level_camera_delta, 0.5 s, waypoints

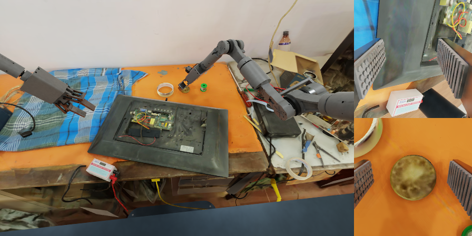R 47 603 675, -37 86 35, 69 0 72, 69. L -345 505 418, 59 81 0, 80 -59 5, 51. Base. Head -6 53. Camera 634, 1 80 60, 100 -1 0

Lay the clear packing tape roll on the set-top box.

R501484499500502501501 L499501500500500500502 B500500500 E500499
